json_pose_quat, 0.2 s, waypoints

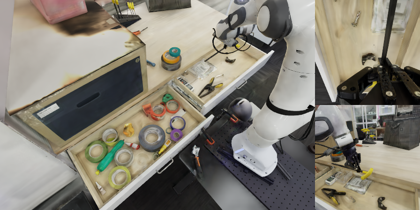R 489 -411 58, 7 -26 -96, 100 4 6, 10. Camera 72 540 800, 41 -35 -84, -65 -76 0
{"arm": {"position": [0.489, -0.411, 0.058], "rotation": [0.116, 0.690, 0.710, -0.072], "gripper": 0.010}}

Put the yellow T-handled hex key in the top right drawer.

{"arm": {"position": [0.470, -0.427, 0.022], "rotation": [0.124, 0.694, 0.706, -0.067], "gripper": 0.000}}
